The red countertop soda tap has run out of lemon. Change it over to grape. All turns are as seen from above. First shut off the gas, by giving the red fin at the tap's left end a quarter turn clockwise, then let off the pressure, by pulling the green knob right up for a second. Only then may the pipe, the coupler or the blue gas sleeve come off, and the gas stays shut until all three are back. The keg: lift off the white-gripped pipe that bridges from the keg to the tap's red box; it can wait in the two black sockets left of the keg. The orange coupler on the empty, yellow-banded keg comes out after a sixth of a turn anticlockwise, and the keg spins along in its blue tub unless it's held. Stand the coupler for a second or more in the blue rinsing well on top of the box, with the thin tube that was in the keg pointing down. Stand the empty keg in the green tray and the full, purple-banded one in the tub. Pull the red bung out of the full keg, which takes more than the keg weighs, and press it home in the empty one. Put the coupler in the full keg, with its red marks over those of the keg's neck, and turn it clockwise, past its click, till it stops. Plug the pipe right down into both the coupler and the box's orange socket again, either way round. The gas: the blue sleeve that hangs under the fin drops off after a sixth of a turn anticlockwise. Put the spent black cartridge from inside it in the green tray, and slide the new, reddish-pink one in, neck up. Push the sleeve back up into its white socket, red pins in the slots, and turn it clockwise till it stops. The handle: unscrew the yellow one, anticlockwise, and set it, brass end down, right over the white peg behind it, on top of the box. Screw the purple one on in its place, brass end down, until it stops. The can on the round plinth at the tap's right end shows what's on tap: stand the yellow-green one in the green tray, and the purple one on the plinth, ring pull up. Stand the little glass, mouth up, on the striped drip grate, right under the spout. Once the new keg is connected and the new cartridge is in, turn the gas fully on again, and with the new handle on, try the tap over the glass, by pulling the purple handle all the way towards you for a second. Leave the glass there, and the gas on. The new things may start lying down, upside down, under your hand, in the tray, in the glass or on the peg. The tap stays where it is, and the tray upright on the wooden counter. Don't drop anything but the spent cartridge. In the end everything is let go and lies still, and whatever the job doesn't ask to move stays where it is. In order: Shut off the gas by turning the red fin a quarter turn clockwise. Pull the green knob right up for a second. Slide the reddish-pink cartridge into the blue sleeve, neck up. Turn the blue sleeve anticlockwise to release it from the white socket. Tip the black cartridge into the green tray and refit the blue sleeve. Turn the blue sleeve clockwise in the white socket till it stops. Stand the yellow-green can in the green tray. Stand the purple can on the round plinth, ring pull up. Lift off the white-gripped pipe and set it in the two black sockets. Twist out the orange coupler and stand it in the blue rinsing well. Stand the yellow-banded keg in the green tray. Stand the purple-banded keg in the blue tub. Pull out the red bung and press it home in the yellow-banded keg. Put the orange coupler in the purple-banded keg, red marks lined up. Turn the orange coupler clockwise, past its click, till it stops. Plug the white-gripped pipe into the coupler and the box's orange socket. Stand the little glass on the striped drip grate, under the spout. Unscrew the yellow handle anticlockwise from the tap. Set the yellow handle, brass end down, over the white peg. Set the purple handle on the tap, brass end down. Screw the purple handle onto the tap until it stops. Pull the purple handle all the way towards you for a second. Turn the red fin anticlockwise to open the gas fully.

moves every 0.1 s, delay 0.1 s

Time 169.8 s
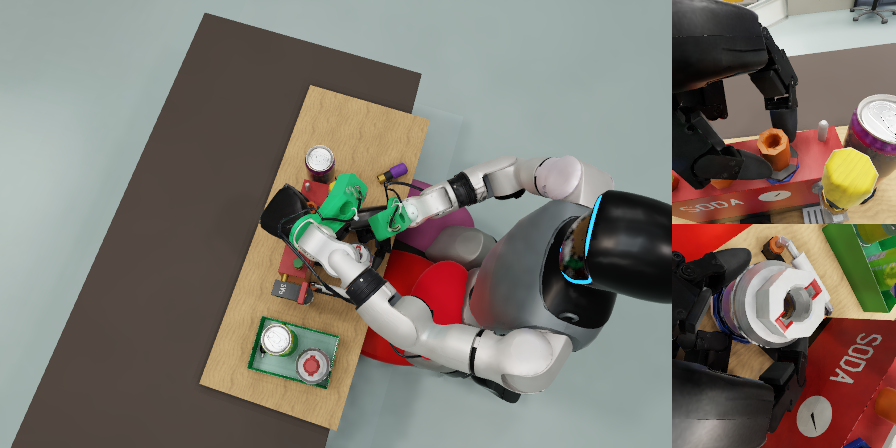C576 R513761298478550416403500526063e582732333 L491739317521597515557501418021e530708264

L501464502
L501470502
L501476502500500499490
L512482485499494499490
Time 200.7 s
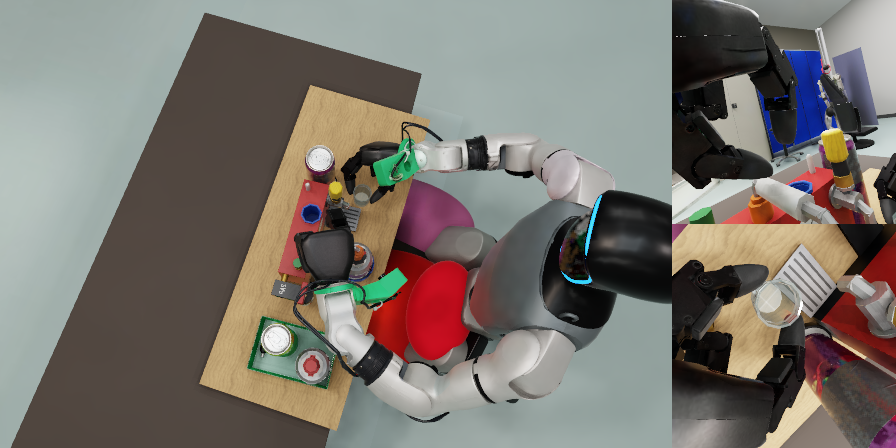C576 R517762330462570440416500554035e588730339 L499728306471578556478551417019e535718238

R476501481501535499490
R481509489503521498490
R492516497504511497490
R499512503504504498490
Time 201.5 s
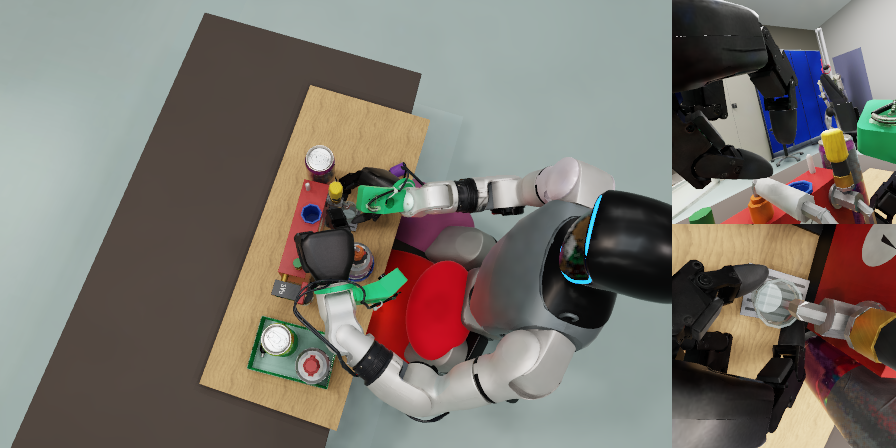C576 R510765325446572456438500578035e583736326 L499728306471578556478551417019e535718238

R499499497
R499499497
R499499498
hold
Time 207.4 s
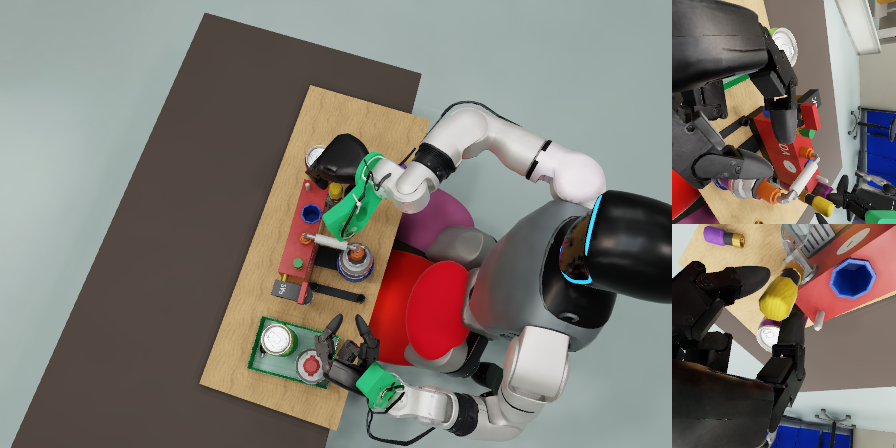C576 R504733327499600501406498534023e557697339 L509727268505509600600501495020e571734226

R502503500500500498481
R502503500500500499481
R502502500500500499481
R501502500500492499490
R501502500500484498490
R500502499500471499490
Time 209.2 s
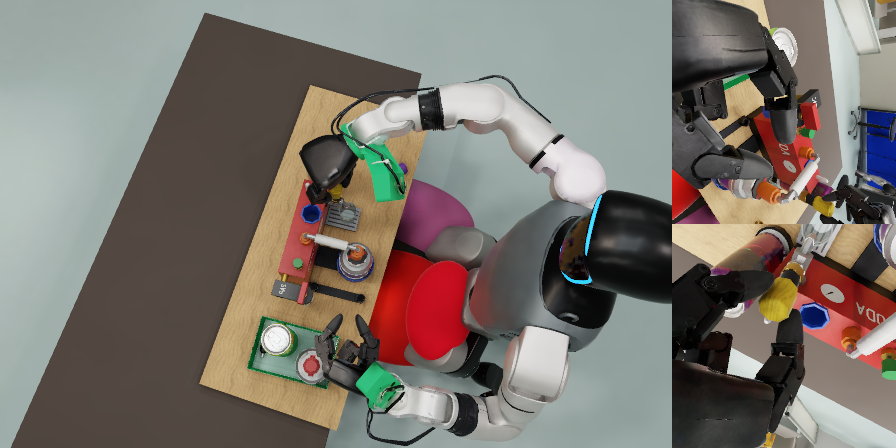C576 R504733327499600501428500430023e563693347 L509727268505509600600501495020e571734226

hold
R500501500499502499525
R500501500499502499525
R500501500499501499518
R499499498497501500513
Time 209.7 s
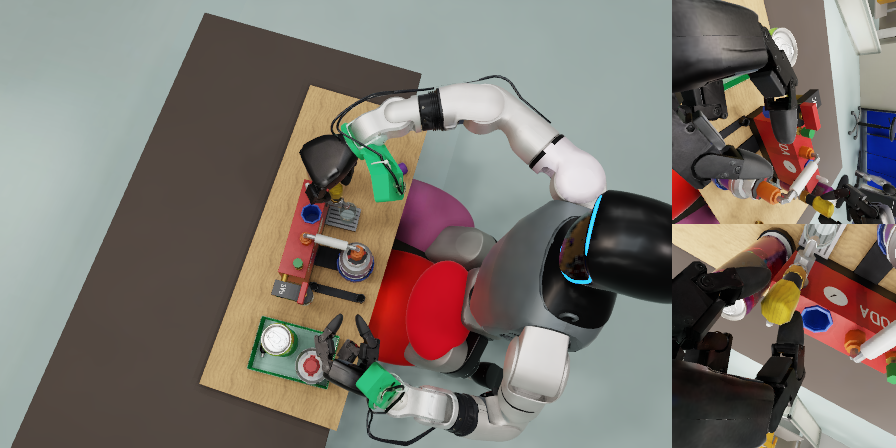C576 R504734327500600502428502431032e563693347 L509727268505509600600501495020e571734226

R499498498498501501509
R499498500498501501507
R499498500499500501506
R499498500499500500506
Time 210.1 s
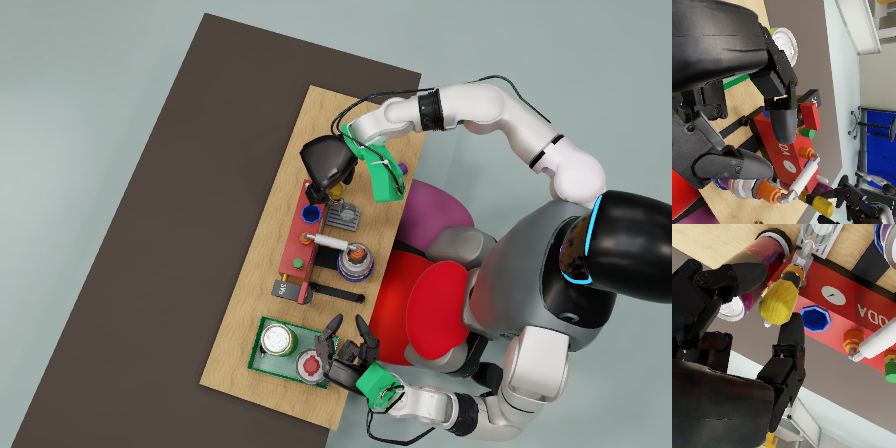C576 R504734327500600500427500431036e563693347 L509727268505509600600501495020e571734226

R499499500500500500505
R500499499500500500505
R500499499500500500505
R500499500501511500505
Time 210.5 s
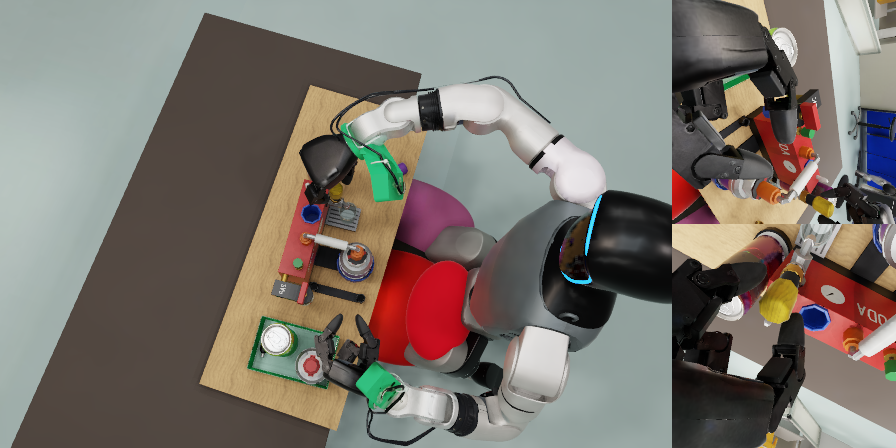C576 R504734327500600500427500431036e564693347 L509727268505509599600501495020e571734226

R501500501502521500505
R502500499501538500505
R502501497500549500505
R502501499500556501505
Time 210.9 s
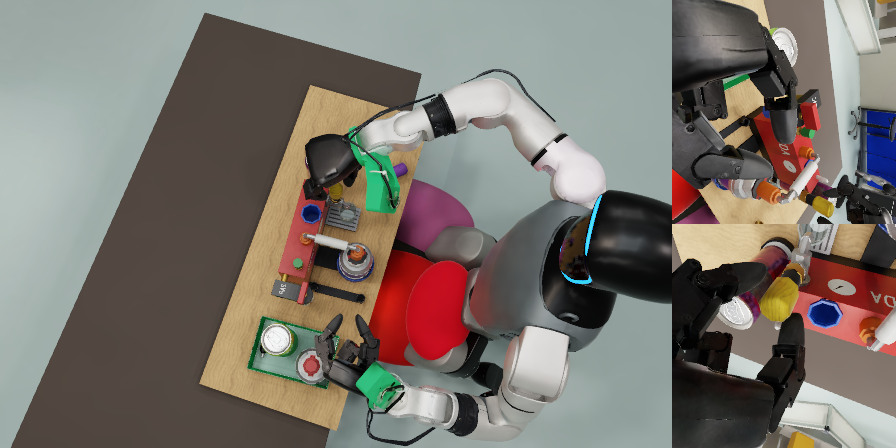C576 R504733326501600501407501463037e564694347 L509727268505509599600501495020e571734226

R502500503500558501505
R503500507501551501505
R503499511501544501505
R502498511502527501505
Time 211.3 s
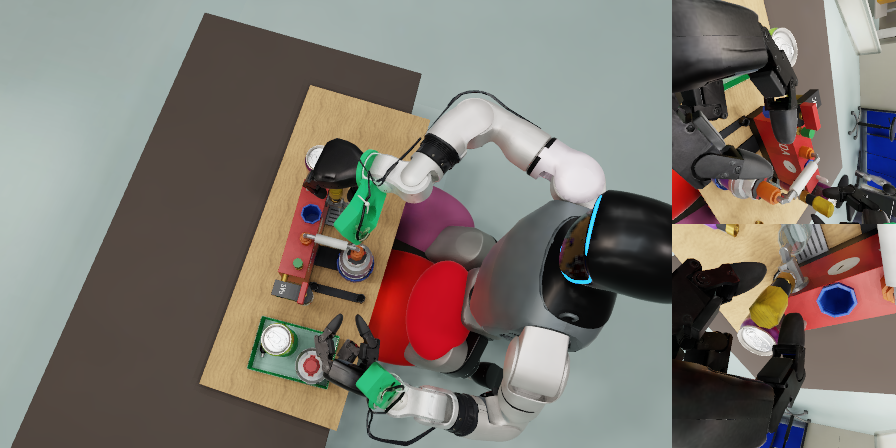C576 R505734324501600499402501522037e559697341 L509727268505509599600501495020e571734226

R500498511502514501505
R499498508502504502505
R498498502
R499498501
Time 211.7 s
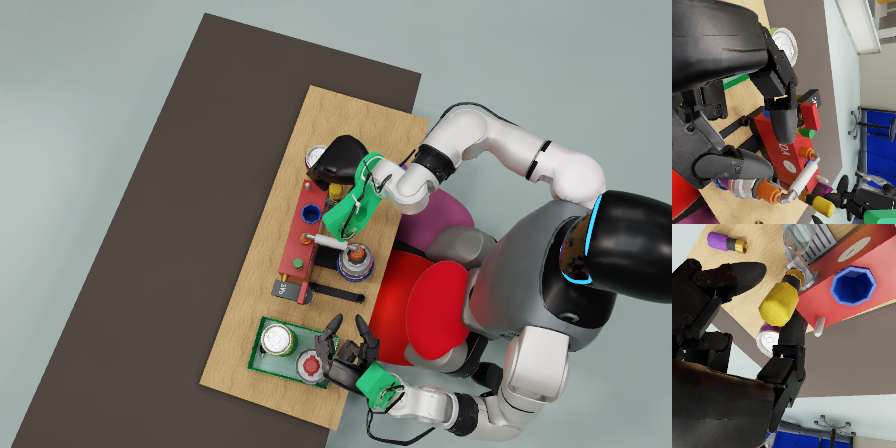C576 R505734326501600499406502534037e557698338 L509727268505509599600501495020e571734226

R499498501
R499499501
hold
hold
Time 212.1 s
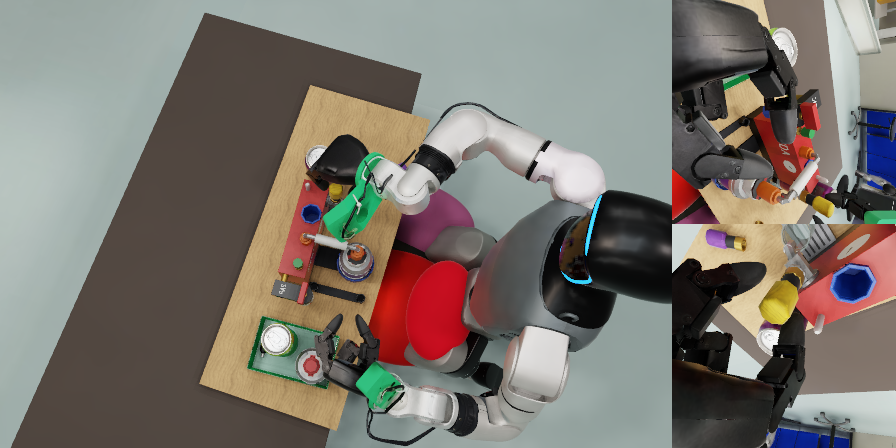C576 R505733326500600500406500533037e557698339 L509727268505509599600501495020e571734226

hold
hold
hold
R500500501500500499460
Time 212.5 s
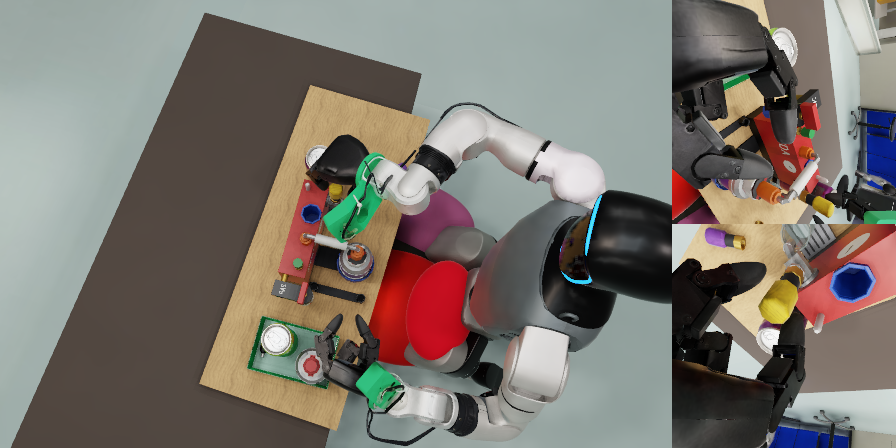C576 R505733326499600501406499533033e557698339 L509727268505509599600501495020e571734226

R500500501500500499460
R500500500500500499475
R500500500500501500479
R500500500500501500480
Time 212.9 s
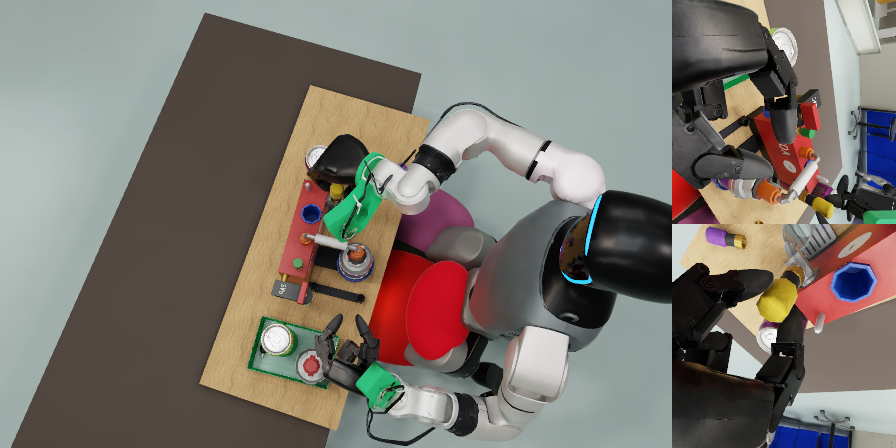C576 R505733327500600501406499533024e558698340 L509727268505509599600501495020e571734226

R500500499500500500480
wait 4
R499500500500492500490
R499499500500483500490
R499499499500470499490
R499499498501463499490
R498499498501457499490
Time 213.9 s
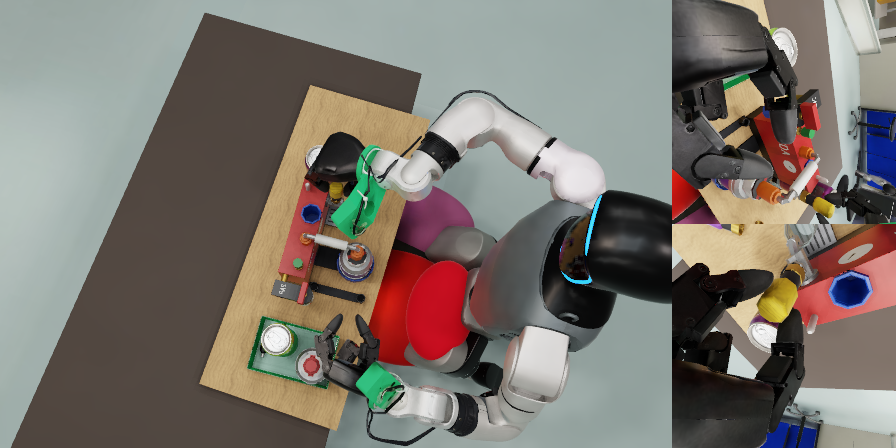C576 R504733327501600501400501499024e562695345 L509727268505509599600501495020e571734226

R498499498501453500490
R498499498500453499490
R499499497500455500490
R500499499499463500490
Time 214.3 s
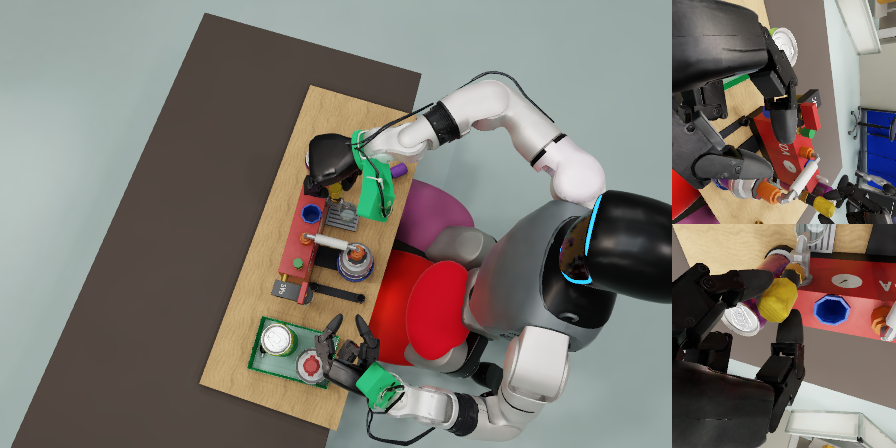C576 R504733327502600502412502452024e564694348 L509727268505509599600501495020e571734226

R500498499499470500490
R500499500499483500490
R500499500499493500490
hold
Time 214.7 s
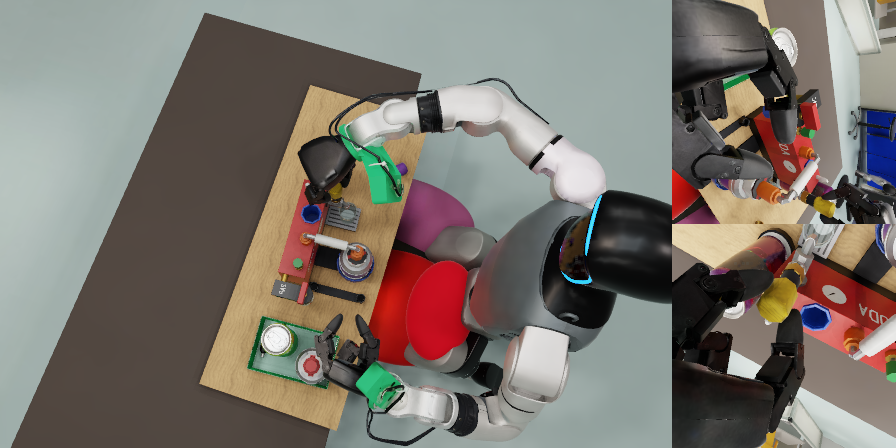C576 R504733327501600503428503431024e562694346 L509727268505509599600501495020e571734226

hold
hold
R500499500498501500524
R500499500498501500524
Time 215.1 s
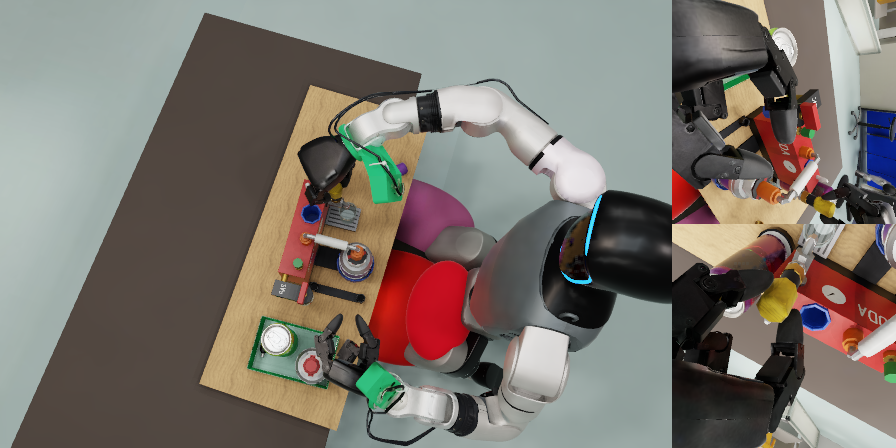C576 R504733327501600503428503431027e562694346 L509727268505509599600501495020e571734226

R500499500498501500517
R500499500499501500512
R500499500499500500509
R500499500499500500507
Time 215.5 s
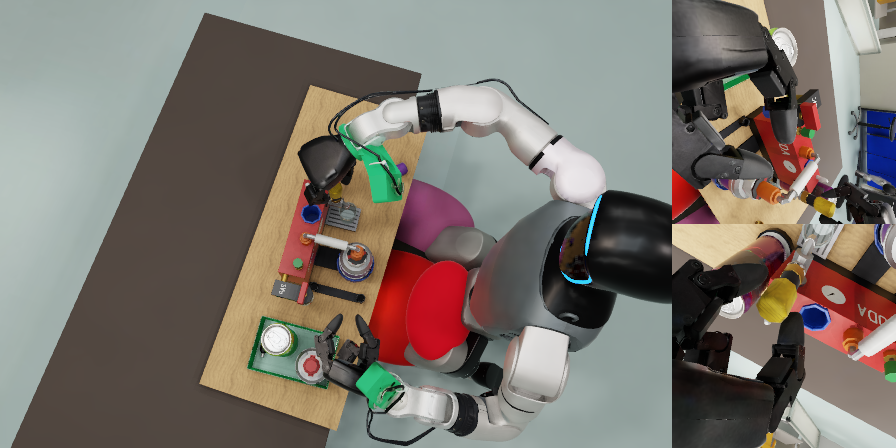C576 R504733327502600502427502432035e562694346 L509727268505509599600501495020e571734226

R500499499499500501506
R500500499500500500506
R500500499500500500505
R500500499500500500505
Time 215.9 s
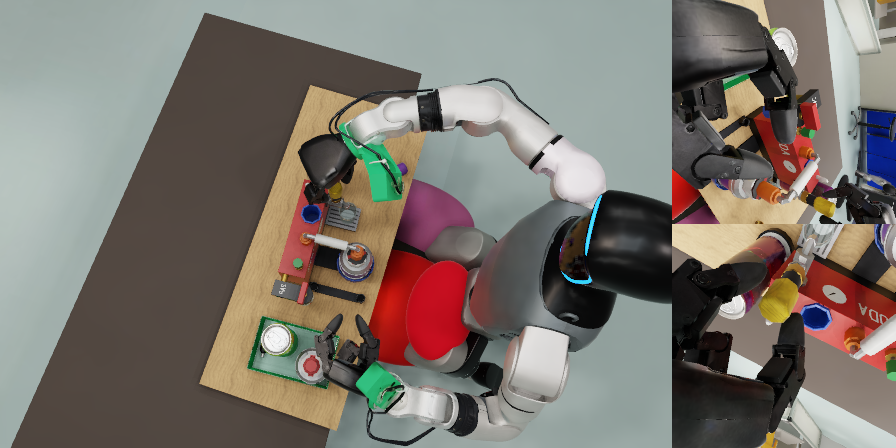C576 R504733327502600501427502431036e563694346 L509727268505509599600501495020e571734226

R500500499500499500505
R500500501501511500505
R500500502502523501505
R501500500502539501505
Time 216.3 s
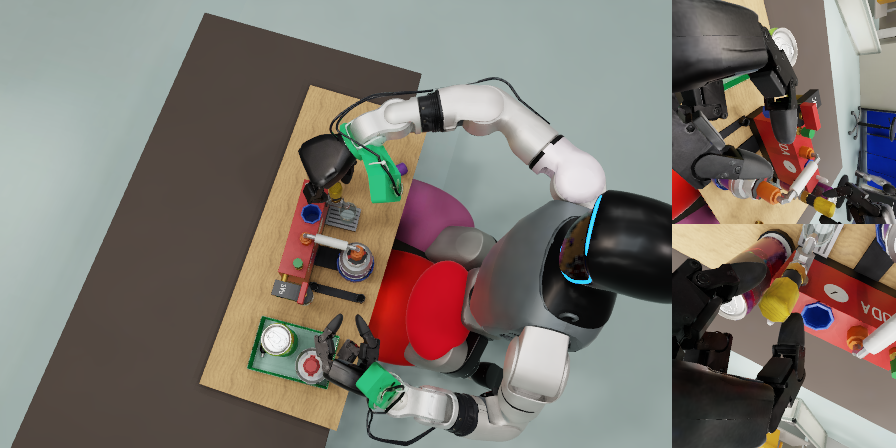C576 R504733328501600502419502441037e563694347 L509727268505509599600501495020e571734226

R501500498500549502505
R502499500499556502505
R503498504500558503505
R503497506500551502505
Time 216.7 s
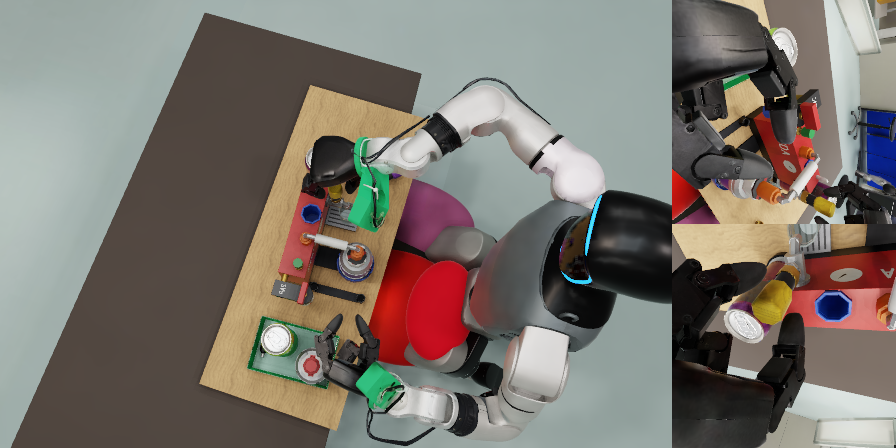C576 R504734325502600500400502497037e562696345 L509727268505509599600501495020e571734226

R503496509501543502505
R500495510502526503505
R499495510502513503505
R498496507502504503500
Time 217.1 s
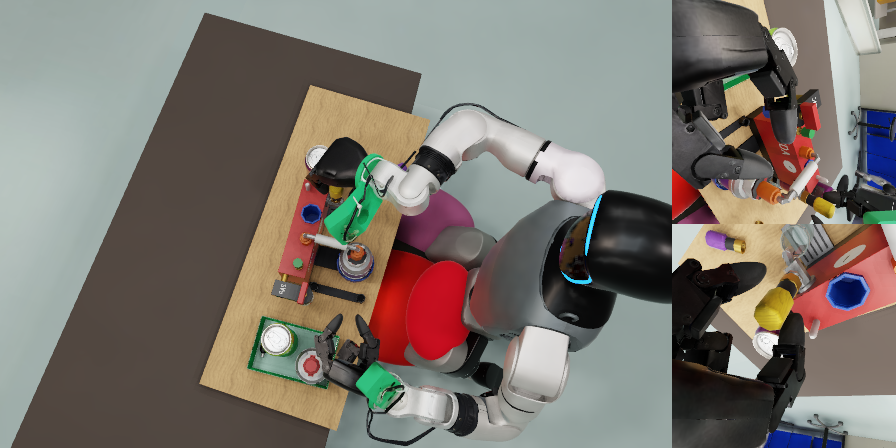C576 R505733326502600499406502533037e557699338 L509727268505509599600501495020e571734226

R497497503502501502500
R498498503503500502500
R498498502503500502500
R498498501
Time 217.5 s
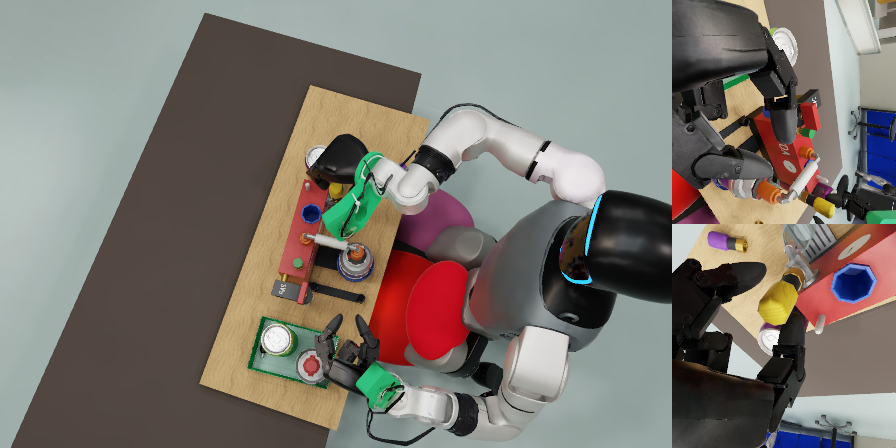C576 R505733327500600500406500534037e557699338 L509727268505509599600501495020e571734226

hold
hold
hold
hold
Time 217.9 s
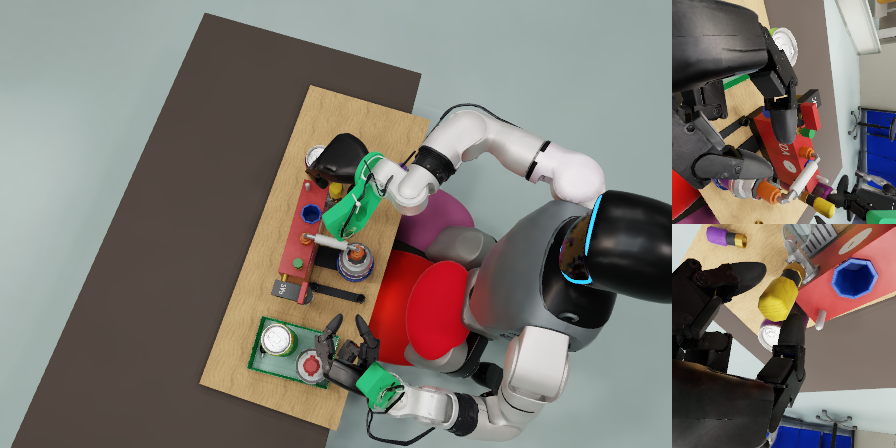C576 R504733327500600501406499534037e557699338 L509727268505509599600501495020e571734226

R500500500500500500460
R500499500500500500460
R500500500500500500474
R500500500500500500480
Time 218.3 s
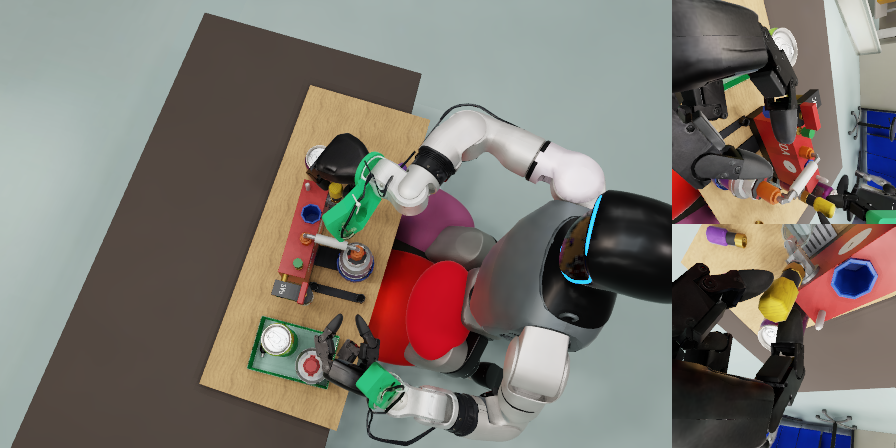C576 R504733327500600501406499534024e557698339 L509727268505509599600501495020e571734226

R500499500500500500480
R500500500500500500480
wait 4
R499499500500492500490
R499499500500483499490
R498499499500471499490
R497499498500463499490
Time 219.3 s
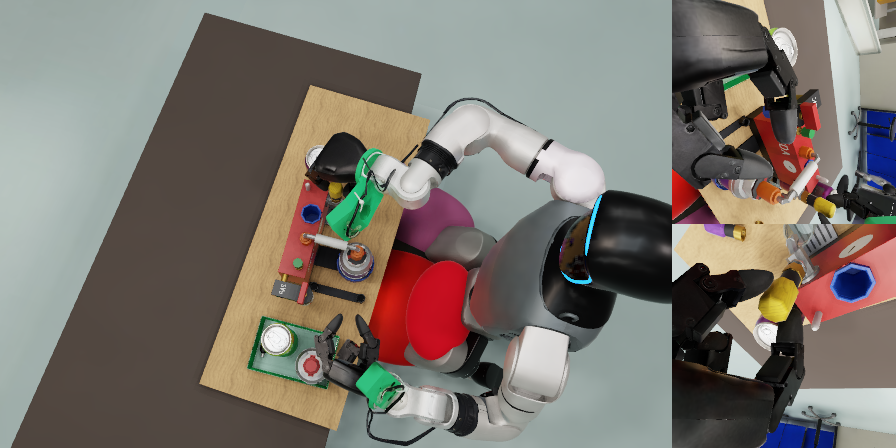C576 R504733327501600501401500517024e560697342 L509727268505509599600501495020e571734226

R496499497500457499490
R495500496500453499490
R495500496500454499490
R495499497500456500490
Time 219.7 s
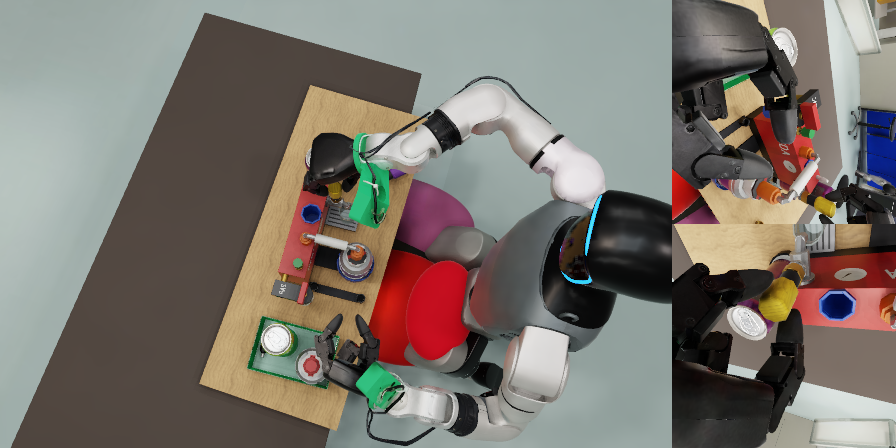C576 R504733327504600502407504464024e564695347 L509727268505509599600501495020e571734226

R495499497499464501490
R496498498498471501490
R496498499497485501490
R496499500497495502490
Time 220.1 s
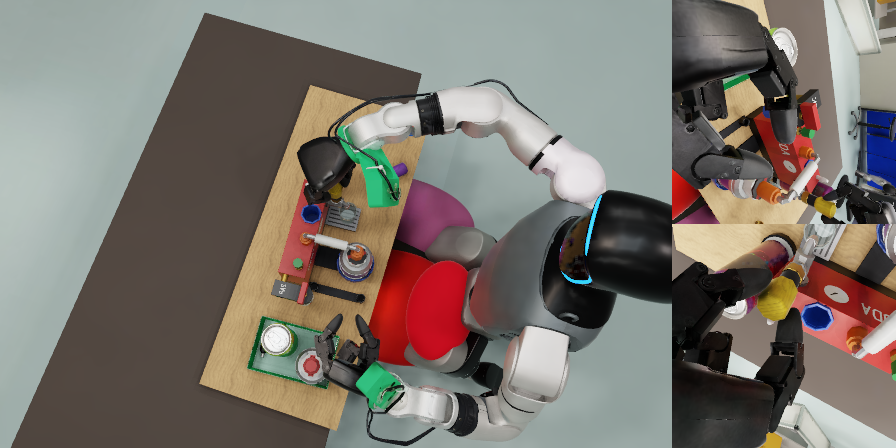C576 R503732327504600505428507431025e562694346 L509727268505509599600501495020e571734226

R496499498497500502490
R496499498497502502490
R496499498497502502490
R496499498497502502490
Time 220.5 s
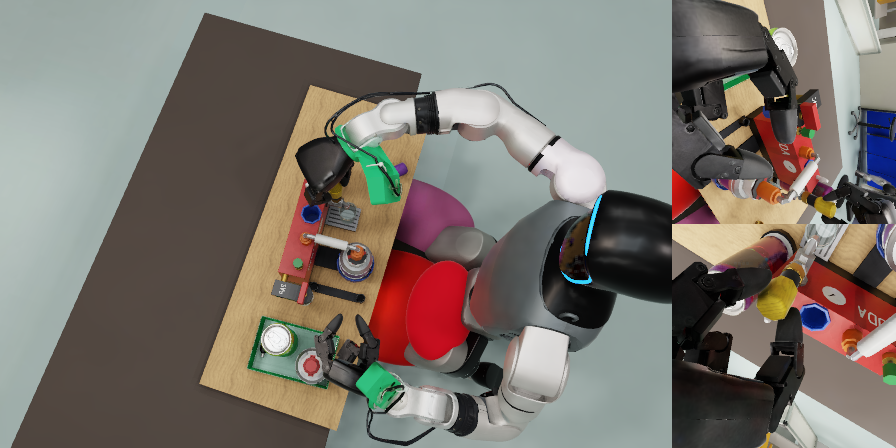C576 R503732327504600505429506430025e561694345 L509727268505509599600501495020e571734226

R496499498497502502490
R496499498496502502490
R497496498498502501490
R498493499499501501490
R499491499500500500490
R500500500
R500500500500500500490
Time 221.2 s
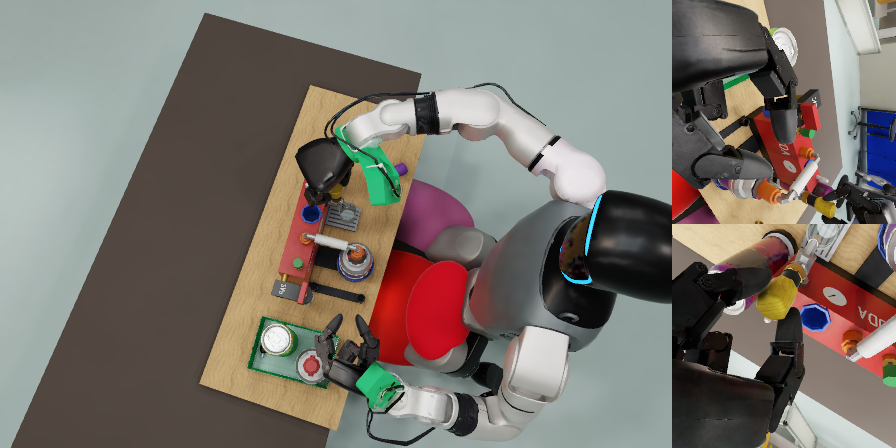C576 R503732327504600507429508430025e561694345 L509727268505509599600501495020e571734226

hold
hold
hold
hold
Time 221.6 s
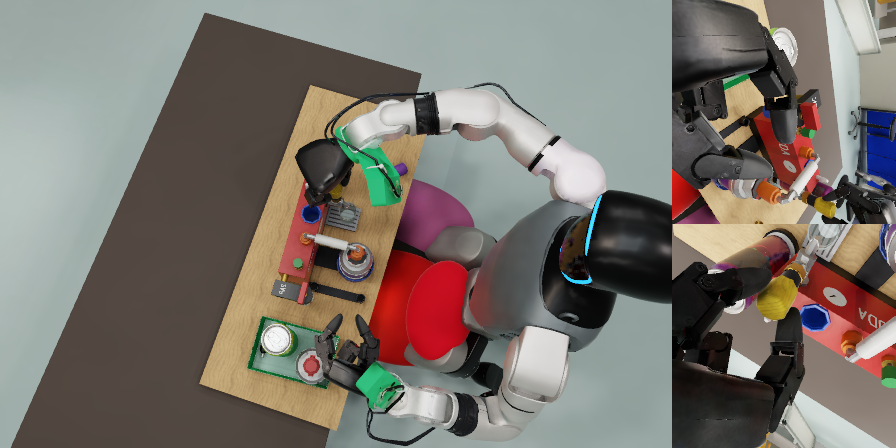C576 R503732327504600508430508429025e561694345 L509727268505509599600501495020e571734226

R499496500498502500490
R499493500497502500490
R499491500496502500490
R499490500497502501490
R499492500
